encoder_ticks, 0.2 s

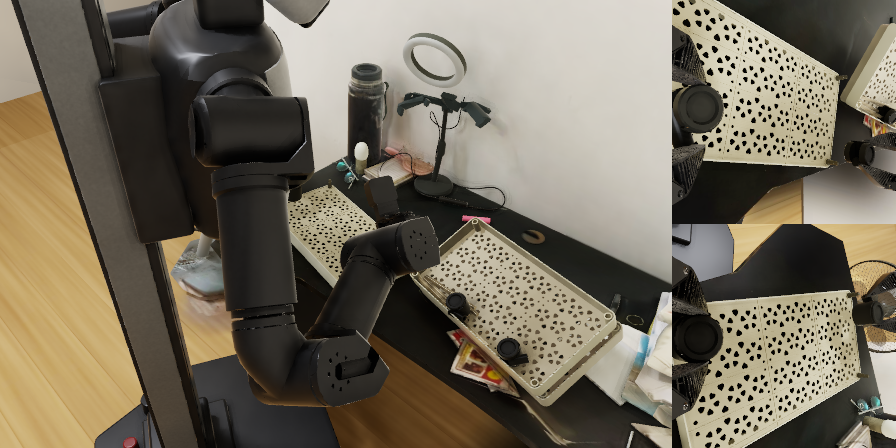R joints 4 -45 31 -134 4 35 59, 240 -24 108, -5 72 -69, 100 7 -1, 38. L joints 68 36 32 -124 11 -6 -55, 169 279 105, 33 -70 -64, -90 -43 0, 49. Camera -92 -861 886, 25 75 -61, 95 -32 0
2092,1536,2399,528,2089,2443,2721,38,2819,2455,2411,641,2176,1977,1426,49

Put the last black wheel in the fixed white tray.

2097,1525,2381,522,2079,2439,2727,0,2823,2454,2418,629,2182,1985,1423,7
